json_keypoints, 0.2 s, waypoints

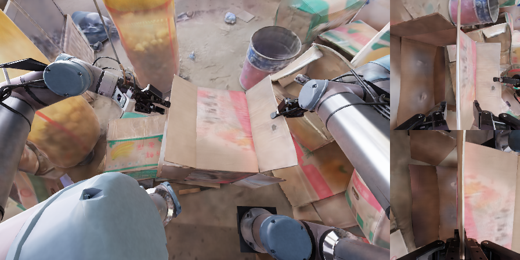R 409 -297 395, 1 60 -80, 2 80 60, 4. L 405 132 441, -4 -81 -59, 7 -59 80, 45. Camera 82 0 945, 42 3 -91, 3 -100 -1
{"right": {"points": [407.1, -369.6, 490.6, 408.5, -306.7, 387.7, 409.1, -287.4, 402.3]}, "left": {"points": [409.9, 228.5, 512.0, 407.8, 112.4, 467.6, 403.0, 150.7, 415.2]}}

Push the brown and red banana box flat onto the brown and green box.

{"right": {"points": [407.6, -369.0, 491.0, 408.5, -305.1, 389.0, 409.1, -289.0, 401.1]}, "left": {"points": [405.4, 212.1, 499.5, 404.1, 97.5, 452.8, 399.6, 132.7, 404.8]}}
